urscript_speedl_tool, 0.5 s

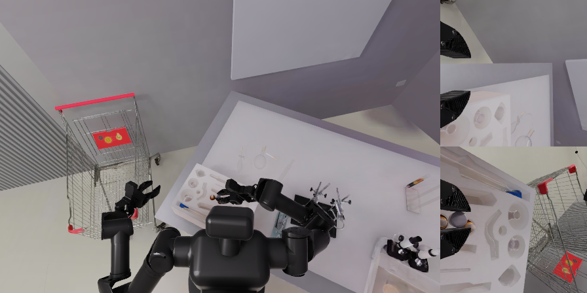R -22 1240 456, -71 68 19, 26 1 96, 22. L -368 1180 499, 42 52 74, 87 -1 -49, 45. Camera 1478, -1 85 53, 100 1 0

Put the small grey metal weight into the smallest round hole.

speedl(in_tool([0.090, 0.043, 0.204, 0.00, 0.00, -0.01]), a=5) # right
rq_move(229) # right
speedl(in_tool([0.000, 0.000, 0.000, 0.00, 0.00, 0.00]), a=5) # left
rq_move(144) # left
